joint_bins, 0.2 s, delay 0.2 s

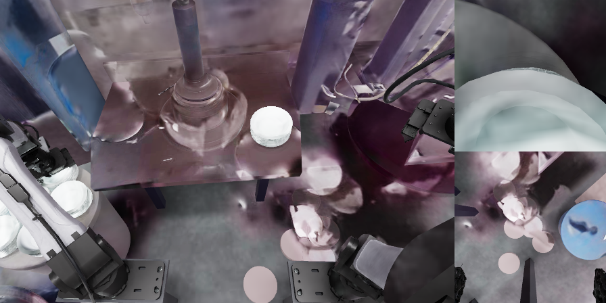R joints -38 66 67 -69 0 -1, 195 -381 187, 28 -22 -93, -61 -79 0, 94. L joints 46 143 82 -10 2 6, 339 571 -144, 25 21 -95, 64 -77 0, 85. Camera -82 -9 561, 58 2 -81, 2 -100 -2

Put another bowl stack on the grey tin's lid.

128 128 128 128 128 128 255 127 130 127 132 128 128 206
